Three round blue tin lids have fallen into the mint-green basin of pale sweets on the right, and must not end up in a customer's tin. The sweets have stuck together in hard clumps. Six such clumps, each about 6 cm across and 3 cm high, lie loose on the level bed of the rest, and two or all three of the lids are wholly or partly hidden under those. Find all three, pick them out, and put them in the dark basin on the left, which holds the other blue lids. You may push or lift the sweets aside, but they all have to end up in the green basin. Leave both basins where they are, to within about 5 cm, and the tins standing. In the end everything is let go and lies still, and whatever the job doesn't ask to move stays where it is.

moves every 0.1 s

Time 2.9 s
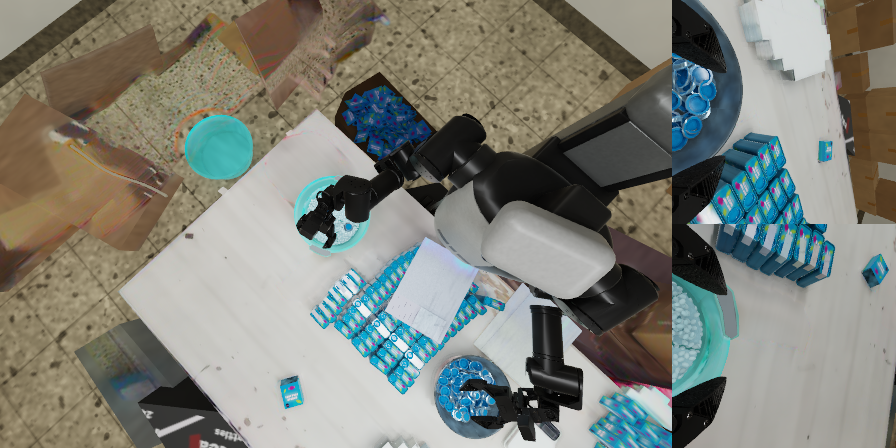C583 R475758263470582452415500553093e560717328 L609755122423557471464500593093e667715226

R500500508504492500500
R500500516508484500500
R499501528514476501500
R501502533517471501500
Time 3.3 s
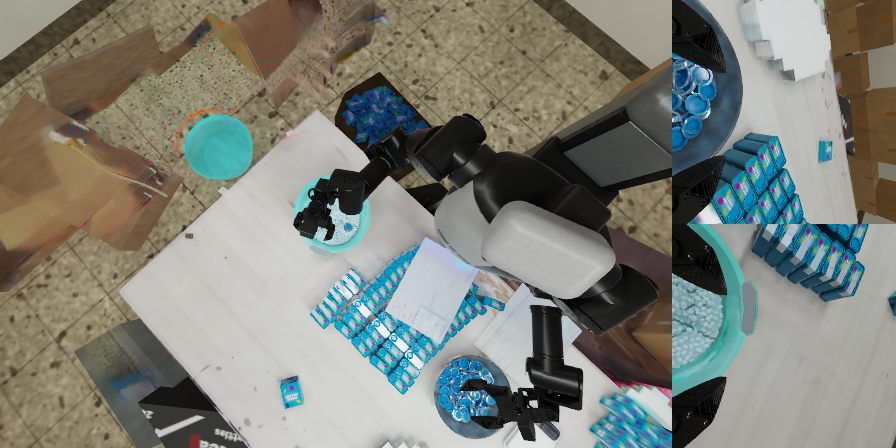C583 R475758270482588457404494528093e551712340 L609755122423557471464500593093e667715226

R500502537518469502500
R500503537518469501500
R499502538518470501500
R499501537517470501500
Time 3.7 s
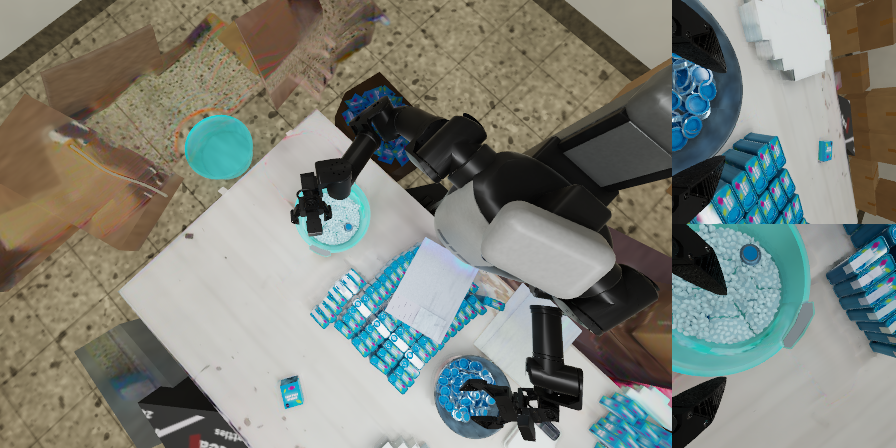C583 R476758283496597475403491479093e538698356 L609755122423557471464500593093e667715226

R499501537517470501500e470456530
R498501538518470501500e469453527
R498500533515475501500
R500501526512480500500
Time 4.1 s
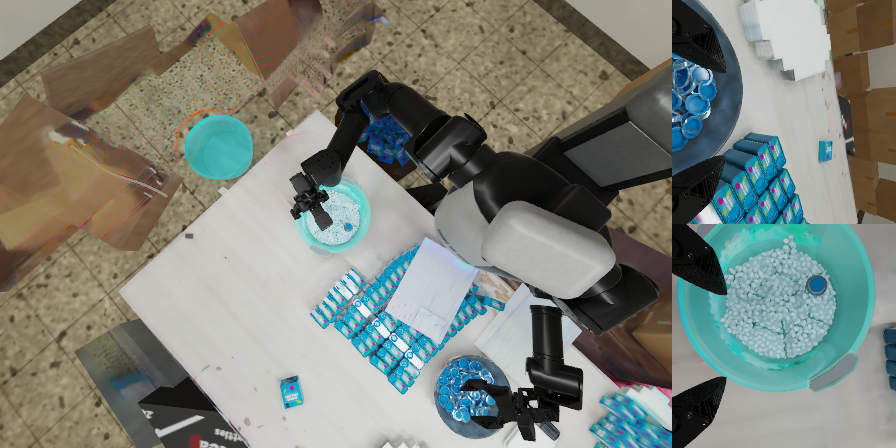C583 R475758295500600494417497444093e528684364 L609755122423557471464500593093e667715226

R500501515507490500500
R500500506502498500500e495491503
Re497494502
hold
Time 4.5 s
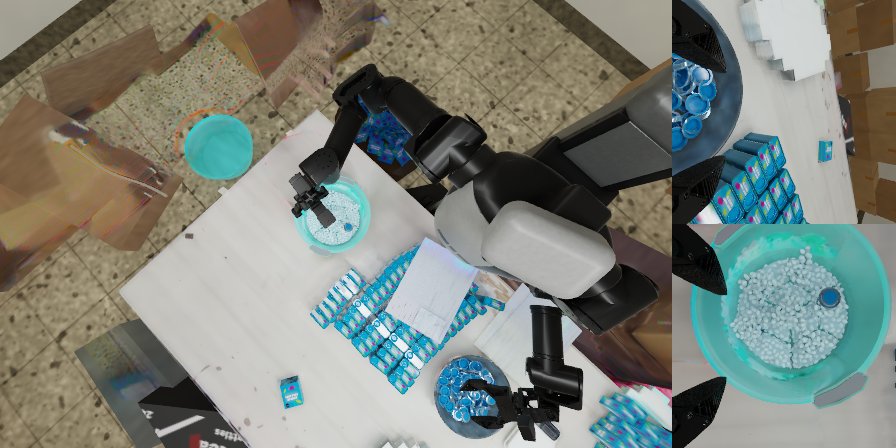C583 R475758299501600500422500437093e526679366 L609755122423557471464500593093e667715226

hold
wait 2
R508508506500495500500
R517516513500489501500
R524521519501488500500
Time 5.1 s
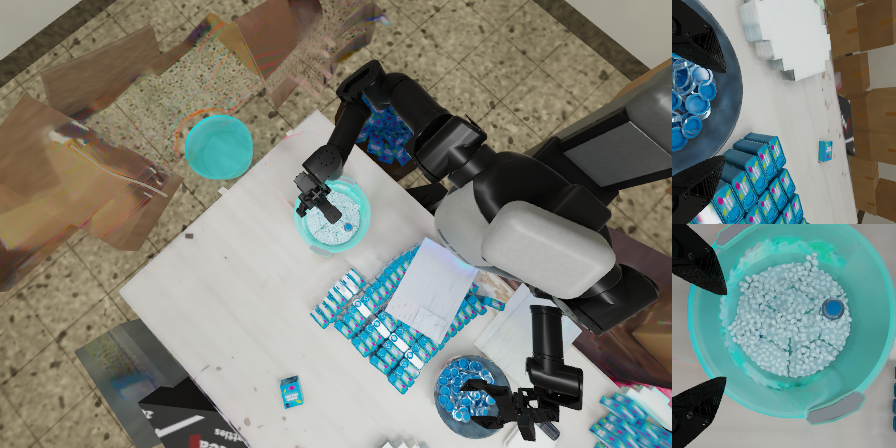C583 R479762301499600499429499429093e529678369 L609755122423557471464500593093e667715226

R525521520501489499500
R514513512501494499500
R505505506
hold
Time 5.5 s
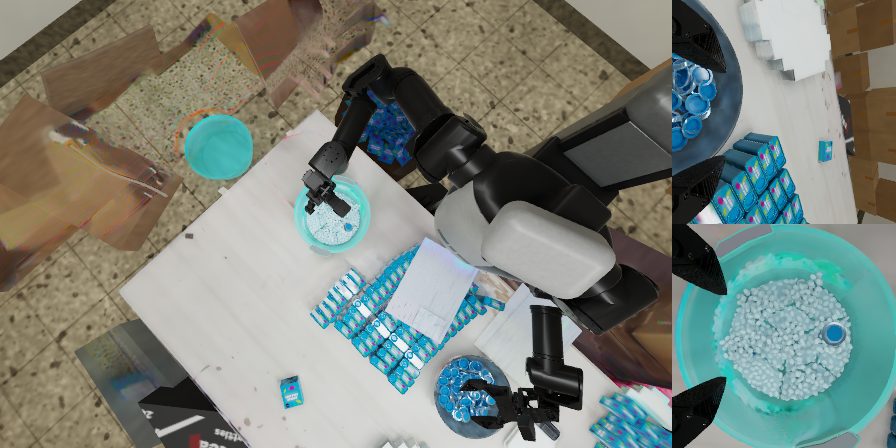C583 R484766305500600500435500424093e533677372 L609755122423557471464500593093e667715226

hold
hold
R507504495500491501460
R514509489500482500460
R526515481500470499465
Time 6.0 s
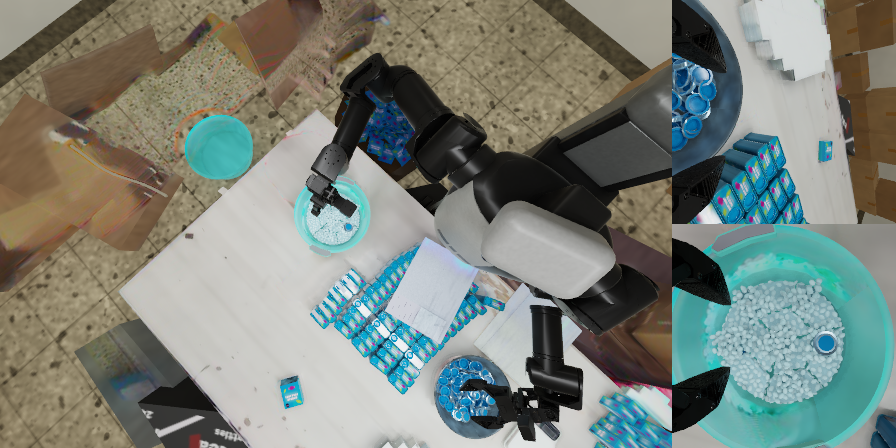C583 R488769302500600500450499413065e530675371 L609755122423557471464500593093e667715226

R531519476501462500480
R535521474501459500494
R535521474501459500500
R534520474501459500500
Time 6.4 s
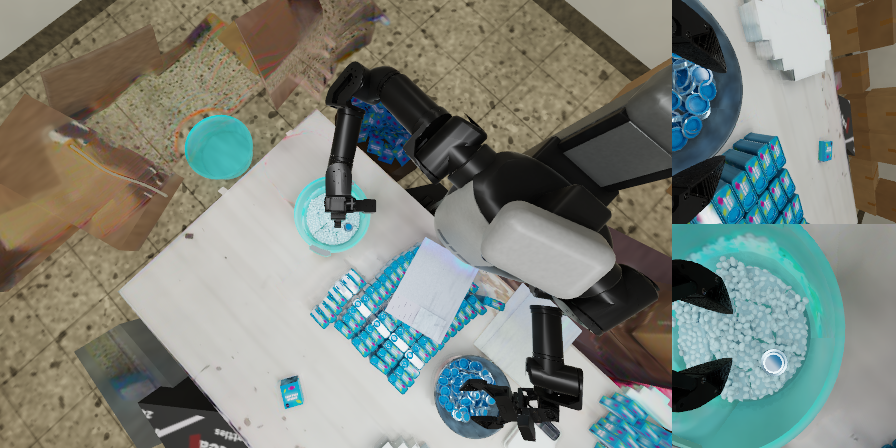C583 R502777291499600500508501400053e519673365 L609755122423557471464500593093e667715226

R533520471500459499500
R525515474499469500500
R517511479499478500500
R508505489500488500500
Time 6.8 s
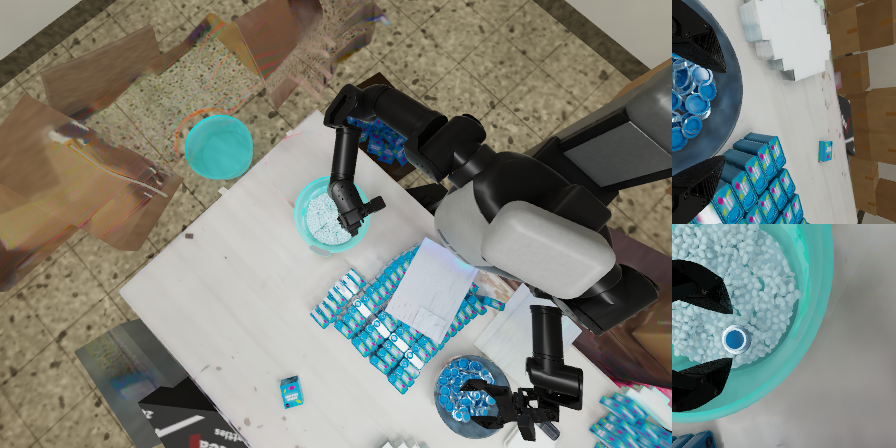C583 R512783283500600500548500412053e517682358 L609755122423557471464500593093e667715226

R501501495
hold
hold
hold
R501508500
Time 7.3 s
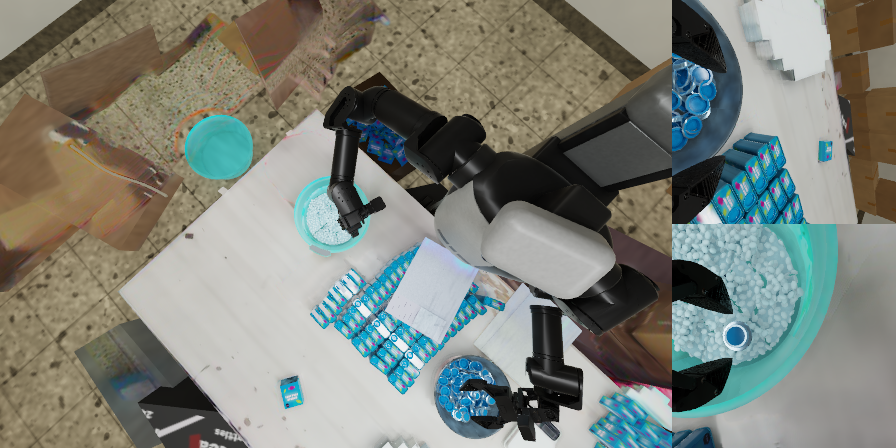C583 R512783282499600500549500413053e517683356 L609755122423557471464500593093e667715226

R501515500
R502514500
R501510500
R501505499500501499479
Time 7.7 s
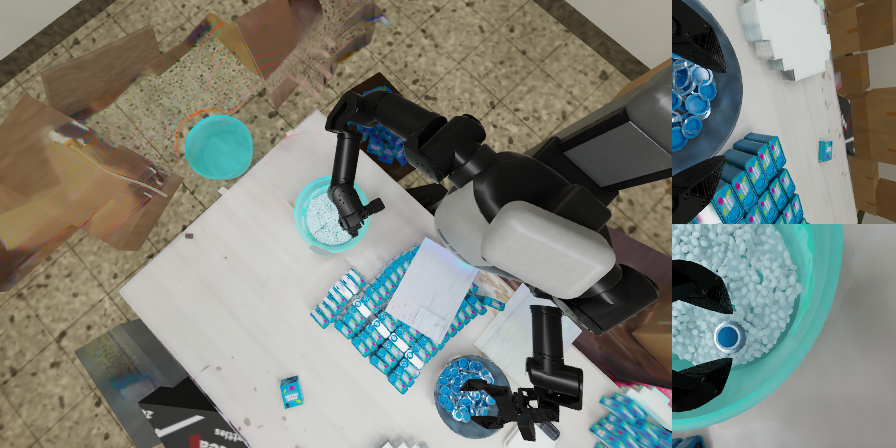C583 R512788283499600500549501413051e518685355 L609755122423557471464500593093e667715226

R501502499500501499479
R501501499500500500483
R502501499500500500491
R502501499500500499492
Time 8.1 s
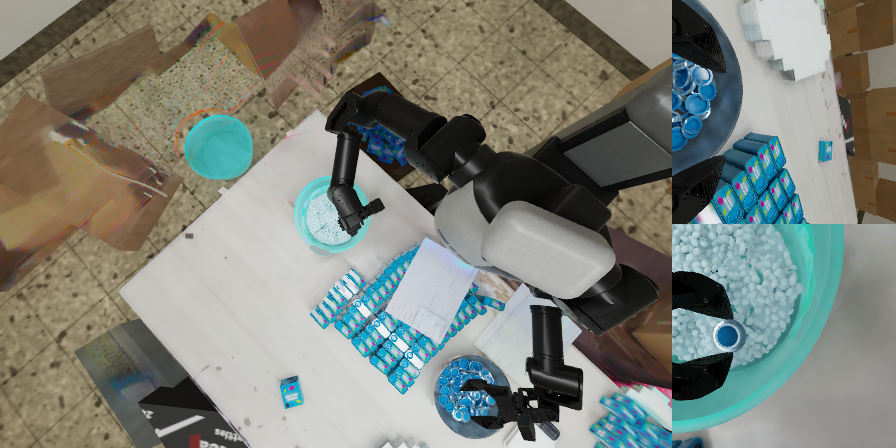C583 R512788283499600501549501413040e518686355 L609755122423557471464500593093e667715226

R502501499499500499492
R502501499499501499492
hold
hold
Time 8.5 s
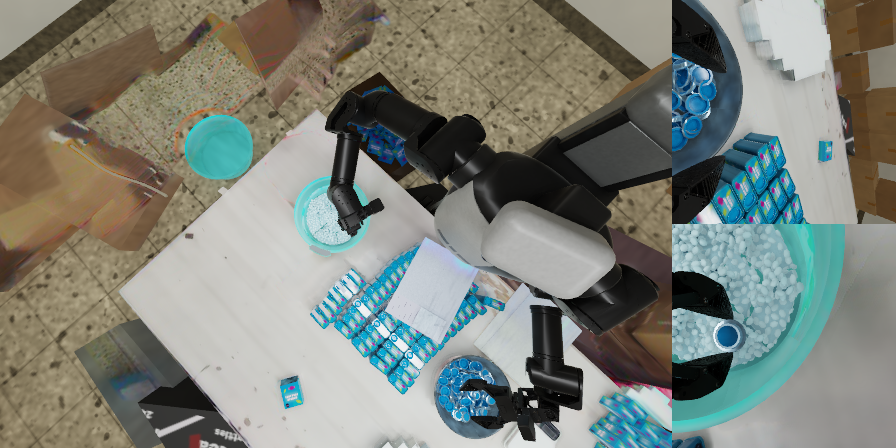C583 R512789283500600500549500413040e518685355 L609755122423557471464500593093e667715226

hold
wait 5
R502492500 L491496513505503502469
R501483500 L482491526510507505469
R495462502 L468483544516512509474e513495493
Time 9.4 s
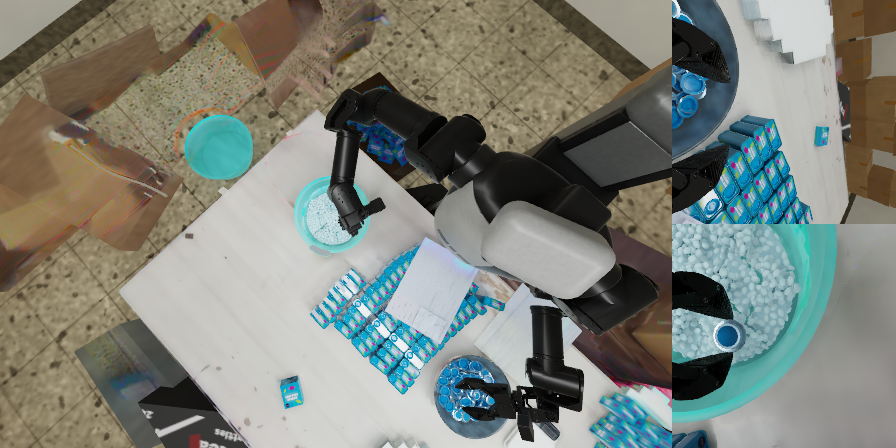C583 R513783283501600500548500412040e517683356 L603753130418555483471487595068e668715226

R492445503 L461479557521515510488e514494490
R501442484495505491490 L459479563522517510500
R513447467491510482490 L457478563523517511500
R517452451488513477490 L457477562523516511500
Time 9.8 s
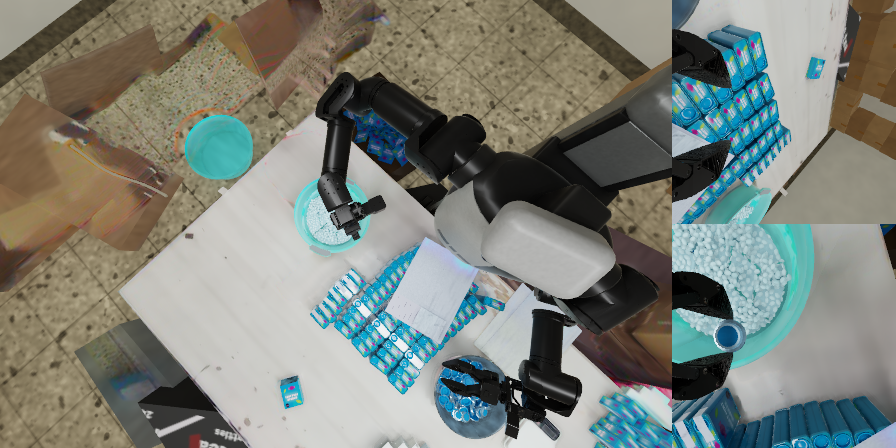C583 R517761274520598491537484409040e512674358 L587744156411540519498453588062e669714222

R521455444487515473490 L457476562523516511500e497500487
R525457439486517471490 L456476563523517512500e496500487
R525457440486517471490 L459480562523517511500
R527457441486516471490 L458479563523516511500
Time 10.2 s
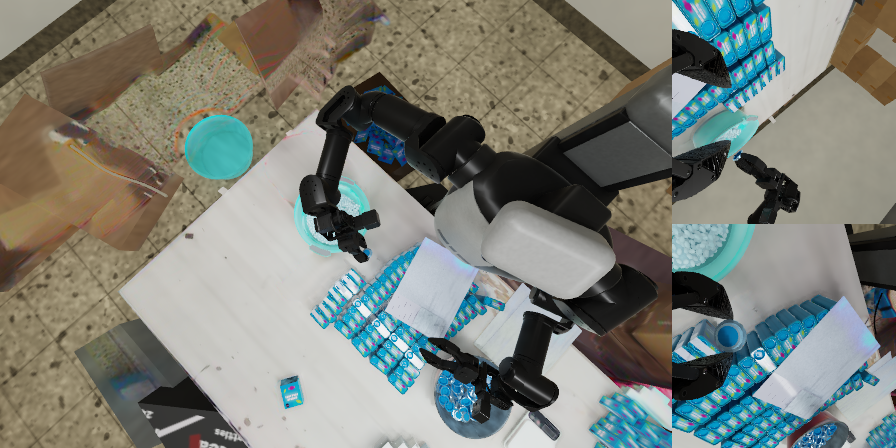C583 R529743250553577464502457410040e514684352 L569734181414513549526428565062e665715218

R527457440486516471490 L457478563524516511500
R528456440486517470490 L457477564524517512500e475505494
R529456441486516470490 L457477563524517512500e474505494
R524466455489513476490 L467485550518514508500
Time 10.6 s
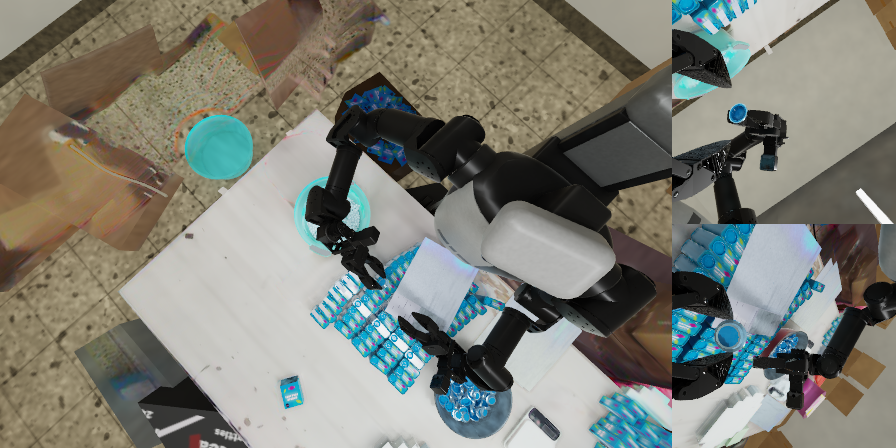C583 R540725225566541438461448424040e521696346 L553725206428480566550419530062e655718217

R519474466492510481490 L474488539514510507500
R510486483496504490490 L487493520507505504500
R505496496498500497490 L496498507502502501500e500499496
Le505499494
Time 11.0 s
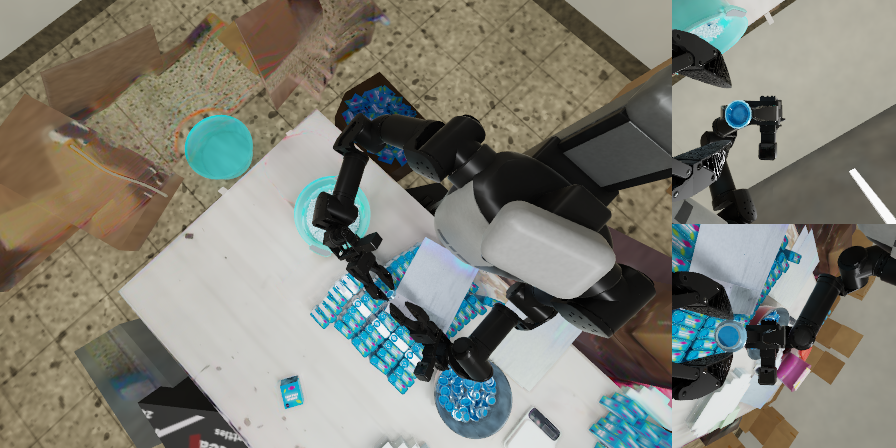C583 R543720219567529432450450430040e526701344 L548722214434470569556419519062e650719217

hold
hold
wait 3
L495498505
L491496509
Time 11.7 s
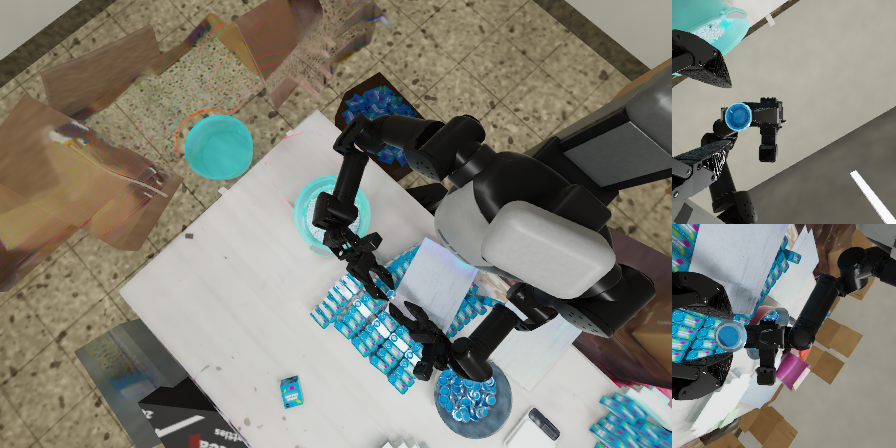C583 R543720219567529432450449430040e526701344 L547722215433471569555419519062e650719217

L487492515
L485490517e500500501
L488492514e503499497
L494498510
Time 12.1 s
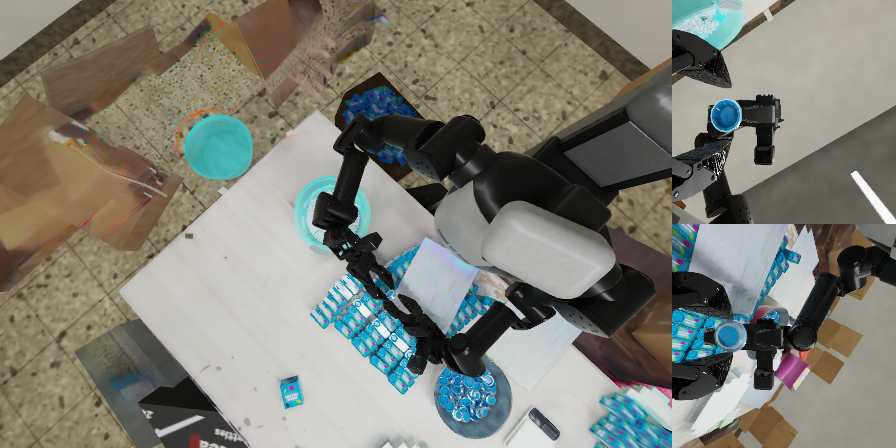C583 R543720219567529432450449430040e526701344 L541719220434471569555419519062e649719217

L497499505500500500470
L498498502500500500470
L500499501500500500477e507498492
L500500501500500500491e507498492
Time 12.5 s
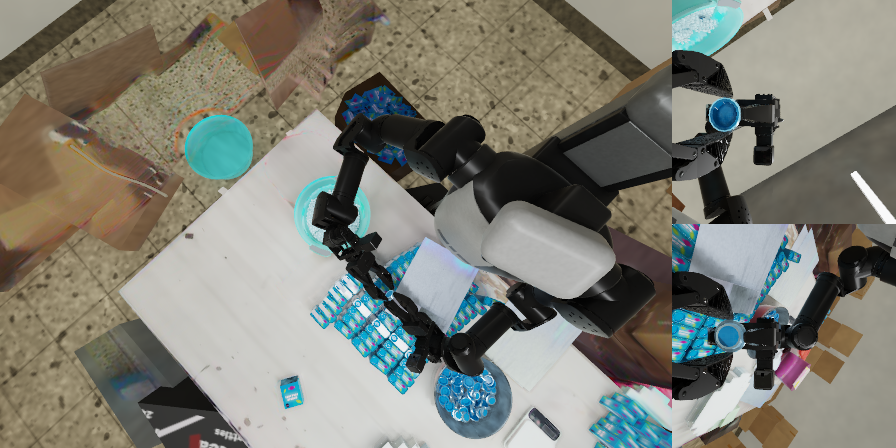C583 R543720219567529432450449430040e526701344 L541719221433470568556419519040e649719217

L501501501500500500492
L500501501500500499492
L500500501500500499492
hold
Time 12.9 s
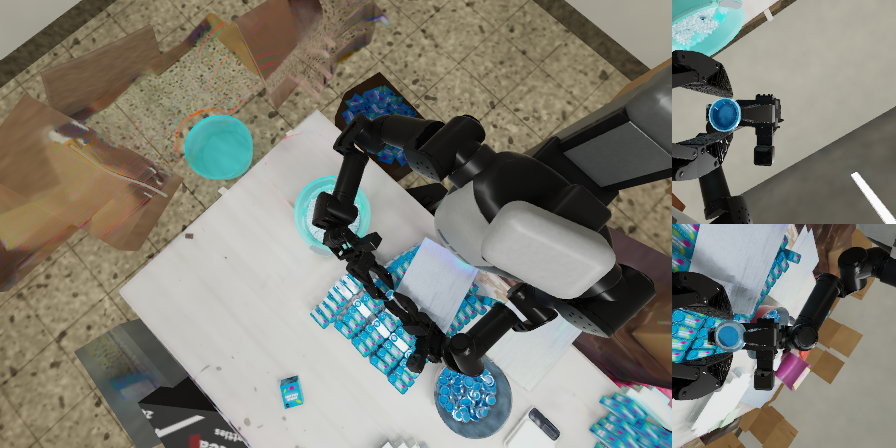C583 R543720219567529432450449430040e526701344 L541719221433471569555419519040e650718216

hold
hold
hold
hold
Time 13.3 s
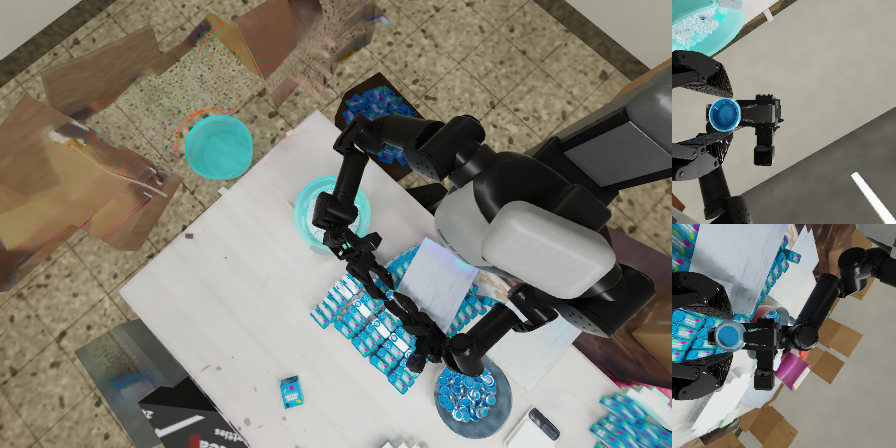C583 R543720219567529432450449430040e526701344 L541719221433471569555419519040e650718216

R500499500500500500518
R499499500500500500518
R487498513502500502515 L510505487497499497490
R475497526503501503506 L520510474493498493490e523492479
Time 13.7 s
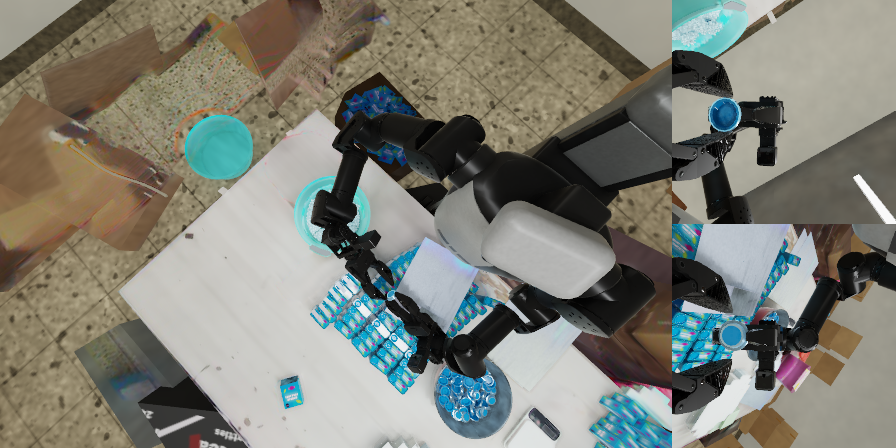C583 R543720221567529432451450429055e525700345 L542719221433472569554418519040e651718215

R463513544509501510516 L535517453487496488490e536486468
R459530556516500516515 L546523442483496484490
R456536560519499519512 L550523435481495483490
R457537561519499520505 L550522436482495483490
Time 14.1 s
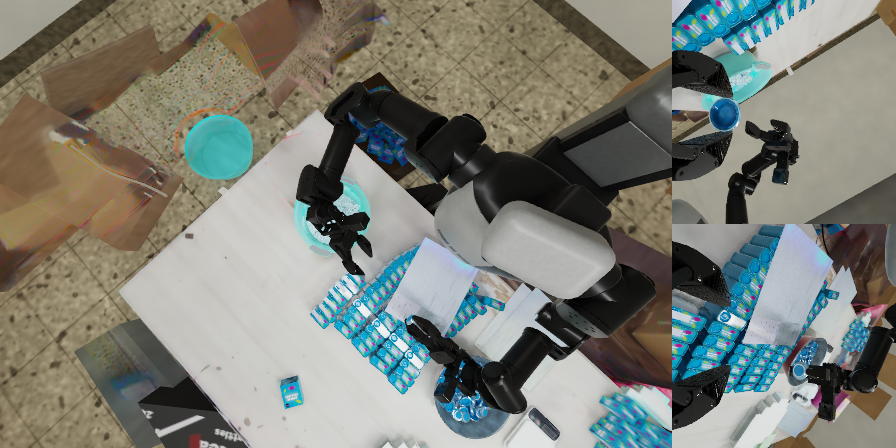C583 R527729241560554440460455420070e520685357 L559728200427502569535415539040e666711202

R457538562519499520500 L550522437482495483490
R458537562519499519500 L550522437482495483490
R458536562519500519500e506480516 L550521437482495483490
R457536562519500519500e511489514 L551521437482495483490
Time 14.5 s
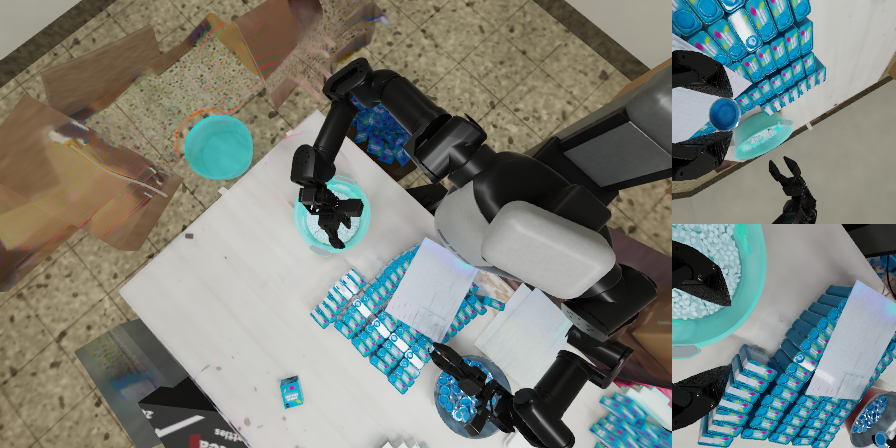C583 R507747269537585463474471408071e520672366 L581739173429540557508424564040e680697190

R458535561519500519500 L551521437483495483490
R458535561519500519500 L551521437483495483490
R461537556517500517500 L551521437483495483490
R463539552516500515500 L551521438483495483490
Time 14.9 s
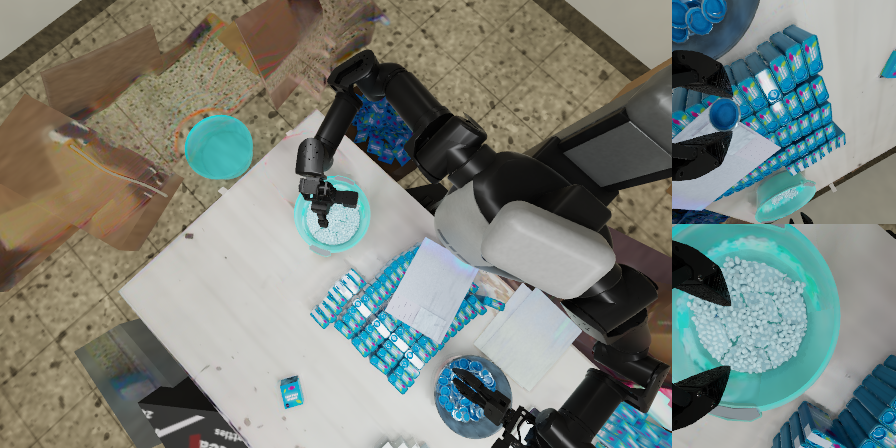C583 R490762293512598487481489402071e522670369 L602749148439569539487443581040e687686184

R469546539512501511500 L551521438483495483490
R476551527509501507500 L551520439483495483490
R480546520507500505500 L545526447485496485490
R481538516506500505500e496518488 L539533456488497487490
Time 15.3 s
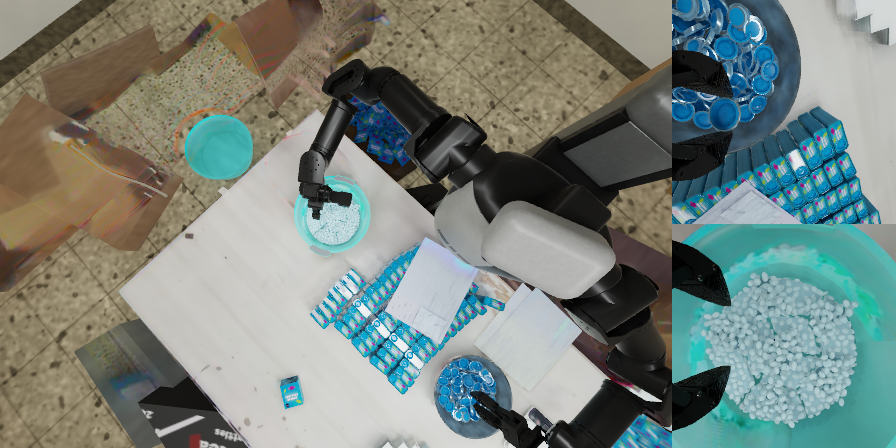C583 R481781304502600499481499402071e519671366 L622759124456588517471468590040e688680180

R488520508503500503500e501514493 L532542466491497490490
R497505501 L527546471492498492490
R496499500 L519539482495498495490
R496499500 L514528487497498496490
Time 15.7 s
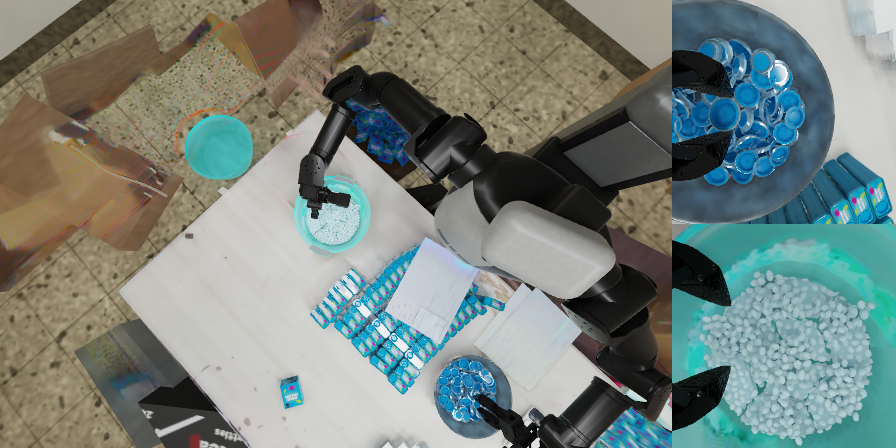C583 R480784304501600500481500402071e519674364 L632776114466594507466481592040e685683179

R497499501 L507513491
R497499501 L501503496
R498500501 L499499497
L499499498
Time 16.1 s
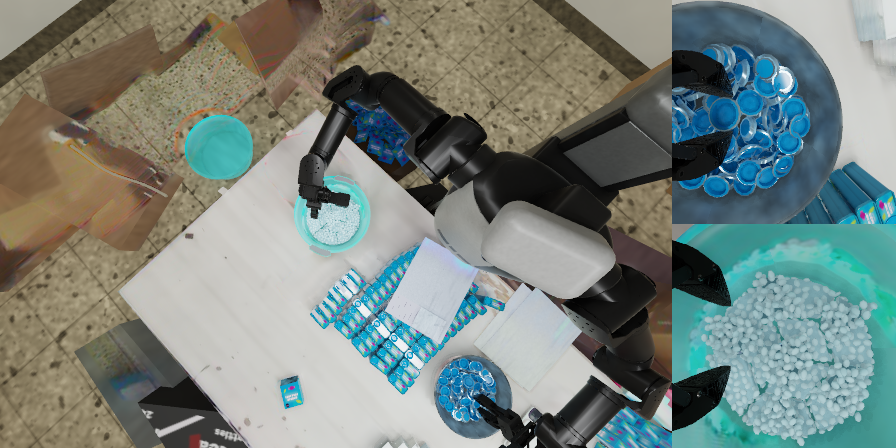C583 R479784305500600500481500402071e519674364 L633778113467594506465482592040e683684179

L500499498
L500499498
L500499498
L499499499
L499499499
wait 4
R500505500 L500503500
